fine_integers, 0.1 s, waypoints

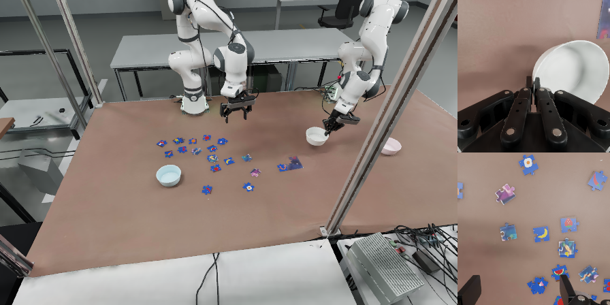R 494 -328 257, 0 0 -100, 20 -98 0, 88. L 462 187 102, -2 -24 -97, 3 -97 24, 4. Camera 1492 -486 987, -73 9 -68, 12 99 0
49352,-32766,25695,31234,3175,4,8759,46197,18728,10155,29023,389,-321,405

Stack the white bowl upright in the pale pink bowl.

49295,-32759,25724,31236,3154,-13,8760,47705,22548,11102,28905,216,-16,91
